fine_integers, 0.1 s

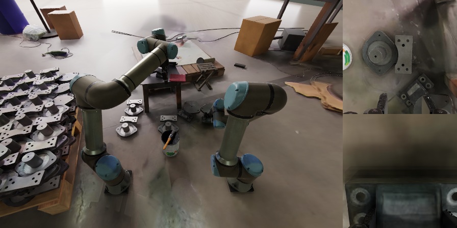R 504 -302 49, 42 -6 -91, 14 99 0, 74. L 545 75 401, -11 -13 -99, 99 -4 -10, 42. Camera -340 57 954, 71 -1 -71, -2 -100 0
50395,-30241,4913,1917,26975,-388,7434,54509,7483,40124,22295,21667,-2633,4184

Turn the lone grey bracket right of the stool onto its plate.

50226,-30222,4652,1855,26499,-345,8691,54508,7489,40111,22288,21680,-2646,4219
